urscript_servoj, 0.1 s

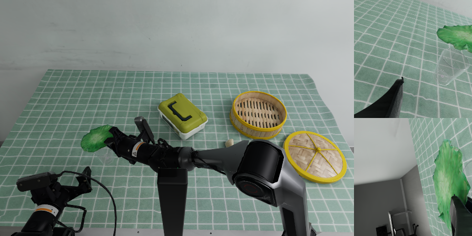R joints 62 118 -75 5 -19 85, 279 213 146, 46 82 -35, -17 -30 -94, 4. L joints 1 0 -1 3 27 -18, 171 307 130, 92 3 -39, 12 -97 22, 100. Camera -128 -4 739, 65 1 -76, 1 -100 1
servoj([1.0808, 2.0546, -1.3008, 0.0903, -0.3240, 1.4853]) # right
rq_move(246) # right
servoj([0.0088, 0.0012, -0.0126, 0.0609, 0.4664, -0.3103]) # left
rq_move(0) # left

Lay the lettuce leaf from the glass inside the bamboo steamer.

servoj([1.0758, 2.0481, -1.2890, 0.0950, -0.3284, 1.4835]) # right
rq_move(255) # right
